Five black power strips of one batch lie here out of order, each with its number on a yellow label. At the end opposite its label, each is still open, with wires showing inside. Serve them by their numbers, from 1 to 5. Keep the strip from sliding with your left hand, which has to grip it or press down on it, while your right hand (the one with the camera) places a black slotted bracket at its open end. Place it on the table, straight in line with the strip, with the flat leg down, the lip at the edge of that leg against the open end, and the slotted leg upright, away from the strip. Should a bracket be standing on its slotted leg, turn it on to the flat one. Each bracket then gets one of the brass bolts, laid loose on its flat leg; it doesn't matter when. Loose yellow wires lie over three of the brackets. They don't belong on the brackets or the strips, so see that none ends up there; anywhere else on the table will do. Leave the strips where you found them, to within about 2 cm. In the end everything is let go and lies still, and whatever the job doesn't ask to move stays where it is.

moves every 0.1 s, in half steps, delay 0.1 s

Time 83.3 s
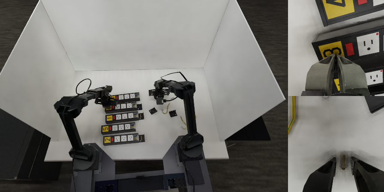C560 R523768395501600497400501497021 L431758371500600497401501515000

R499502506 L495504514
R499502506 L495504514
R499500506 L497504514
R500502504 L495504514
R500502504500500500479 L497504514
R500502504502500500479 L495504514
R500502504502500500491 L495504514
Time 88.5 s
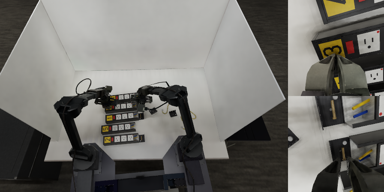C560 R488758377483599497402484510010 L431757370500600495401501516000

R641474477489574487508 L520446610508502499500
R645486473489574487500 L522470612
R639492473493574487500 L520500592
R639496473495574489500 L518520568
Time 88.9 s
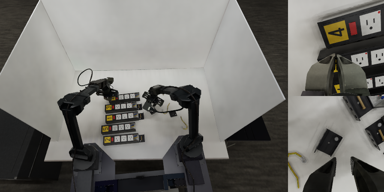C560 R511754373490599497416493553021 L434752385500600496401501516000

R633496474497572490500 L510528545506502499500
R631498476497570490500 L505528529506502499500
R615498477497562492500 L506514525508502499500
R603500477499556492500 L504508520506502499500
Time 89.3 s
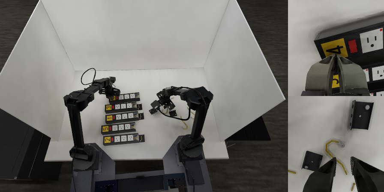C560 R533753370495600498447499585021 L435758390500600496401501516000

R580506479499544494500 L504508516
R500500500500500500500 L500500500500500500500
R500500500500500500500 L500500500
L500500500
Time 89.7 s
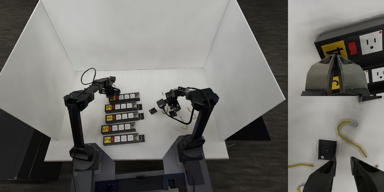C560 R542754369497600499463500593021 L435758391500600497401501516000

R510502499500506500500 L500496500
R508502497 L502494502
R508502497 L502492502
R506502497 L502494502
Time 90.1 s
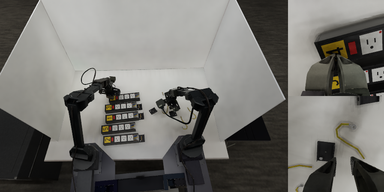C560 R541753369497600499463500593021 L435758390500600496401501516000

R506502497 L500492504
R507502495 L502492504
R502500496 L501494506
R502500496 L501494506
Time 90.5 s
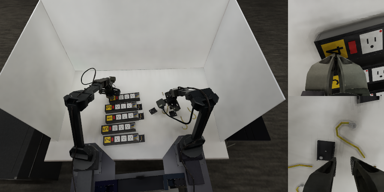C560 R542753369497600499464500593021 L435758390500600496401501516000

L501494506
L501494506
L501494506
L501494506
L501494506
R513508495500506498500 L501494506
R527516488498510498500 L501496506
R533536487498516496500 L501498506
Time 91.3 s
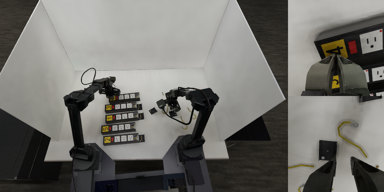C560 R543754368497600499465500594021 L435758390500600496401501516000

R533552489498520496500 L501498506
R521560490496514496500 L500498504
R509556493496506498500 L500498504
R503542492 L501498506
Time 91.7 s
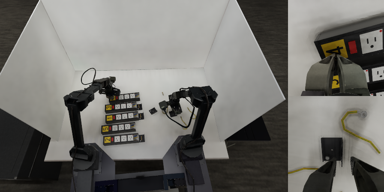C560 R548761367499600499475501597021 L435758390500600496401501516000

R501532494 L502498504
R501520494 L501498506
R500512496 L502498504
R501508494 L502498504
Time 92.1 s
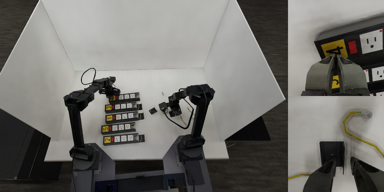C560 R548765367499600499475501597021 L435758390500600496401501516000

R500508496 L502498504
R501508494 L500498504
R500508496 L502498504
R500506496498500500479 L501498506
R500502500500500500479 L502498504
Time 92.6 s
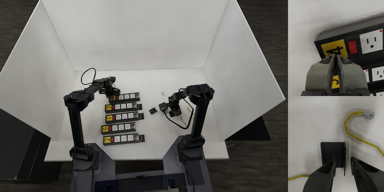C560 R548766367500600498475502597015 L435758390500600496401501516000

R500502500500502500491 L501498506
L502498504
L502498504
L502498504
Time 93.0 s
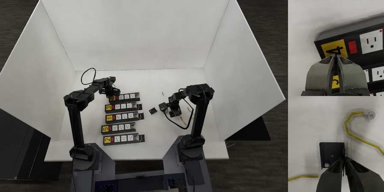C560 R548766367500600498476502597001 L435758390500600496401501516000

R500482502500508500500 L502498504
R498464502500516500500 L502498504
R474442524502542500500 L502498504
R448428545504562500500 L502498504
R417438569504574500500 L502498504
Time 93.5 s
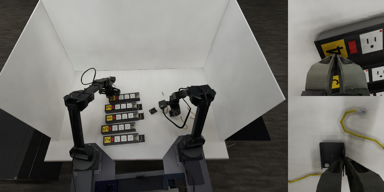C560 R548763366500600496489504599001 L435758390500600496401501516000

R400452581506578501500 L502498504
R394472587506582501500 L502498504
R392484586504582500500 L502498504
R392488586504582500500 L502498504
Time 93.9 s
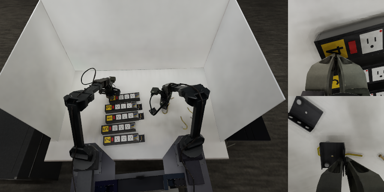C560 R532756380500600497547503588001 L435758390500600496401501516000

R392488584504580500500 L502498504
R396492577506572503500 L502498504
R401496569506566503500 L502498504
R410502558506558503500 L502498504
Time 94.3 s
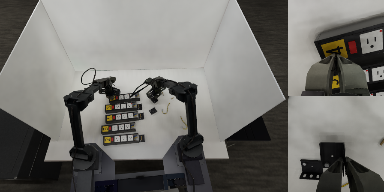C560 R516757392501600497585501553001 L435758390500600496401501516000

R415506550506552503500 L502498504
R426512537506544503500 L502498504
R437512528506538503500 L502498504
R448510521506526503500 L500498504
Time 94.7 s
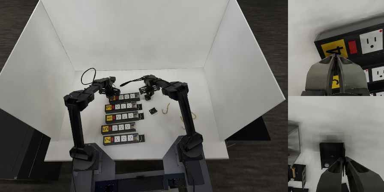C560 R505762398502600496598499522001 L435758390500600496401501516000

R454508516506518503500 L502498504
R463500513506508503499 L502498504
R467496511506502505499 L501496506
R469490513508496505499 L502498504
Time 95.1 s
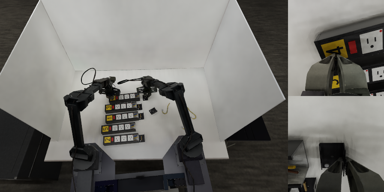C560 R502766399502600496600498509001 L435758390500600496401501516000

R471490511508496505499 L502498504
R471490511508496505499 L502498504
R471490511508496505499 L502498504
R471490511508496505499 L502498504
R471490511508496505499 L501498506
R471490511508496505499 L502498504
R471490511508496505499 L502498504
R471490511508496505499 L502498504
R471490511508496505499 L502498504
R469490509508496505499 L502498504
R471490509508496505499 L501498506
R471490511508496505499 L501498506
R469488509508496505499 L502498504
R471490509508496505499 L501498506
R471490511508496505499 L502498504
R475480508508496505499 L502500504
R479470506508494505499 L502502504
R473466506508494505499 L502502504
R467464505508494505499 L502502504
R465470505508494505499 L502502504
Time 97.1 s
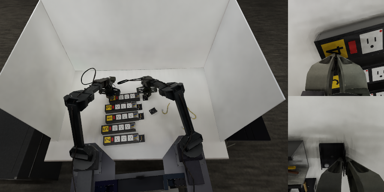C560 R502766399503600496600498509001 L435758390500600496401501516000

R463478505508494505499 L502502504
R471484507508496505499 L502502504
R479488510508498505499 L502502504
R485486511506498503499 L502502504
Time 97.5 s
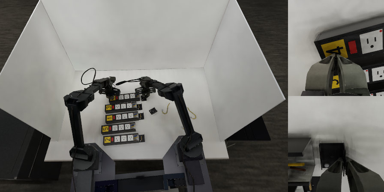C560 R499766398502600497599498512001 L435758390500600496401501516000

R485486511506498503499 L502502504
R485486511506500505499 L500502504
R483486510506498505499 L502502504
R485486511506498503499 L502504504
R485486511506498503499 L501502506
R485486511506500503499 L502502504
R485486511506498503499 L502502504
R485488509506498503499 L502502504
R487490509 L502502504
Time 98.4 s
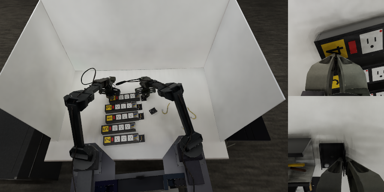C560 R499766398502600497599498511001 L435758390500600496401501516000

R487488509 L502502504
R485478509 L502502504
R483468510504500504499 L502502504
R483472508 L502502504
R483474510 L502502504
R487474511506500503499 L501500506
R491476509 L502502504
R489476509 L502502504
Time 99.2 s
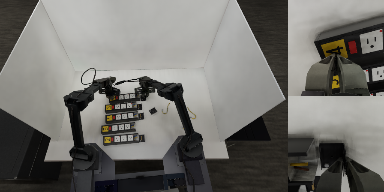C560 R498765398502600497599499511001 L435758390500600496401501516000

R491476511 L502502504
R491490509 L502502504
R495504508 L502502504
R496514504 L502502504
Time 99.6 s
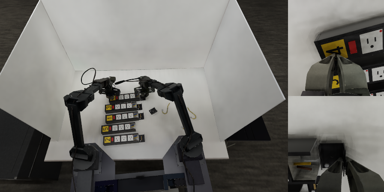C560 R497765399501600499599499511001 L435758390500600496401501516000

R498520500 L502502504
R500520496 L500502504
R501520492 L502502504
R497516492496498498514 L502502504
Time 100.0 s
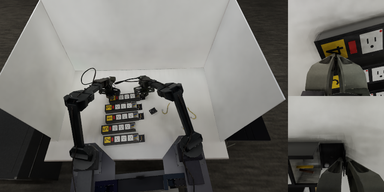C560 R496765400500600501599500511001 L435758390500600496401501516000

R491518489496498498507 L502502504
R489516491 L502502504
R487516491 L502502504
R489516491 L502502504
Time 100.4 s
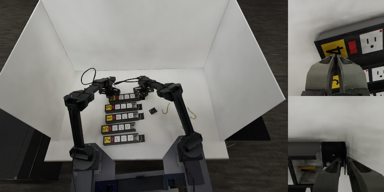C560 R495765400500600501599500511007 L435758390500600496401501516000

R489516491 L502502504
R489514491498500500515 L500502504
R487514489498500500515 L502502504
R493492489498498500509 L502502504
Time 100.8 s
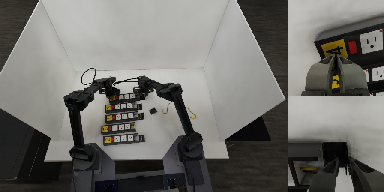C560 R494765400500600501599500511016 L435758390500600496401501516000

R503470494 L500502504
R546448506498494498500 L501502506
R587430518500490500500 L502502504
R632448526500492500500 L502502504
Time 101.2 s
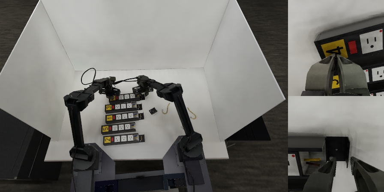C560 R495761399500600500599500515021 L435758390500600496401501516000

R664474533498494500500 L500502504
R656492529498496500500 L502502504
R636496523498496500500 L502502504
R601504513498494500500 L502502504
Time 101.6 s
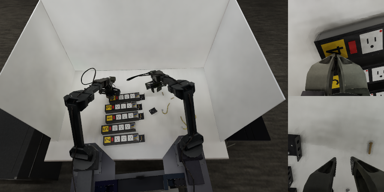C560 R520756405500600500598500520021 L435758390500600496401501516000

R578510507 L502502504
R546516500 L502502504
R525522494 L502502504
R509518491 L500502504
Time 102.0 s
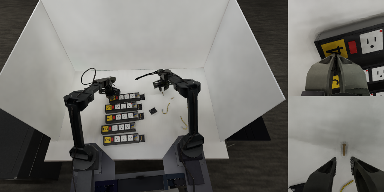C560 R531757408500600501597500523021 L435758390500600496401501516000

R507516489 L502502504
R507516485 L502502504
R507518485 L501500506
R509516487 L502502504
R509516485 L502502504
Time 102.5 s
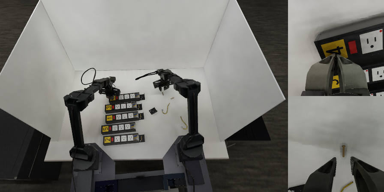C560 R531757408499600501597500523021 L435758390500600496401501516000

R507512489 L502502504
R507510495 L502502504
R504506496 L502502504
L502502504
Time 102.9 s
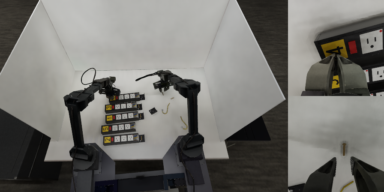C560 R532758407500600499597500523021 L435758390500600496401501516000

L502502504
L500502504
L502502504
L502502504
R502516502500498500500 L502502504
R506534503 L501502506
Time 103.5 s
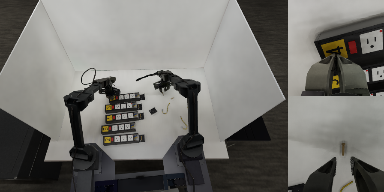C560 R532759407500600499597500523021 L435758390500600496401501516000

R504544502 L502502504
R504544504 L502502504
R502534502 L500502504
R500522504 L502502504
